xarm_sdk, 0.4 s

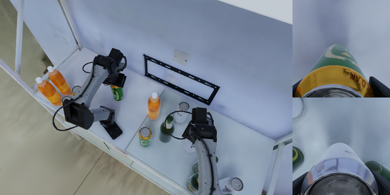R 267 -84 178, 29 5 -96, 29 -96 3, 66. L 150 401 179, 17 15 -97, 59 -80 -2, 66. Camera -83 -144 1029, 31 38 -87, 78 -63 0
right.set_servo_cartesian([266.7, -84.4, 178.2, 178.1, -16.9, 17.2])
right.set_gripper_position(572)
left.set_servo_cartesian([149.8, 401.3, 179.4, -179.1, -13.0, 36.2])
left.set_gripper_position(572)

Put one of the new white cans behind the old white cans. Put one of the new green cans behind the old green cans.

right.set_servo_cartesian([327.2, -108.8, 193.4, 180.4, -21.4, 18.7])
right.set_gripper_position(223)
left.set_servo_cartesian([132.6, 427.9, 181.9, -179.3, -15.0, 32.5])
left.set_gripper_position(213)
